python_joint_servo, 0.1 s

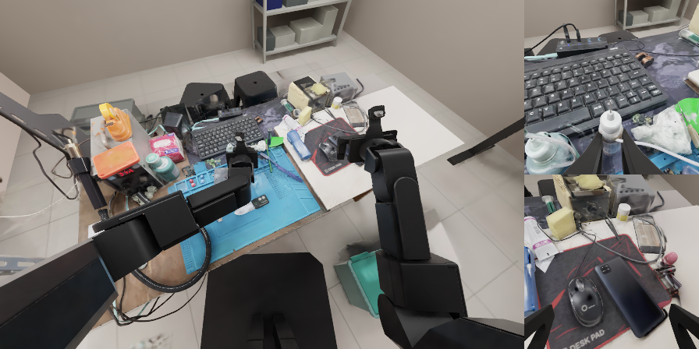R joints -1 10 -2 -110 -2 2 54, 555 -270 158, 84 -9 -54, 0 -99 16, 99. L joints 28 -15 -69 79 50 58 0, 621 79 48, 93 2 -36, 2 -100 -1, 15. Torso joints 60. Base. Camera 217 23 565, 48 -2 -87, -3 -100 0
right.servo_j([-0.014, 0.181, -0.040, -1.928, -0.035, 0.028, 0.949])
right.gripper.move(0.099)
left.servo_j([0.487, -0.258, -1.199, 1.383, 0.870, 1.012, 0.000])
left.gripper.move(0.015)
torso.move(0.060)
base.move(0.000, 0.000, 0.000)

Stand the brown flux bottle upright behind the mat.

left.servo_j([0.483, -0.254, -1.195, 1.372, 0.873, 1.008, 0.011])
left.gripper.move(0.008)
